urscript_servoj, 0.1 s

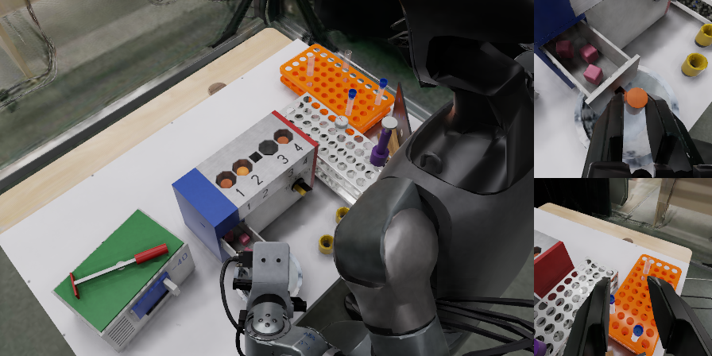R joints 17 -57 -29 -20 53 19 40, 259 -250 243, 79 49 -38, 52 -86 -2, 29. L joints 34 21 15 -28 1 6 -53, 128 156 87, 56 -56 -62, -70 -71 1, 16. Camera -75 345 773, 41 -36 -84, -66 -75 0
servoj([0.2975, -0.9961, -0.5125, -0.3422, 0.9180, 0.3321, 0.6923]) # right
rq_move(163) # right
servoj([0.6015, 0.3599, 0.2598, -0.4847, 0.0178, 0.1032, -0.9240]) # left
rq_move(204) # left

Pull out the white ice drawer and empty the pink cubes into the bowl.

rq_move(162) # right
servoj([0.6795, 0.3403, 0.2707, -0.4878, 0.0145, 0.0256, -0.9276]) # left
rq_move(255) # left
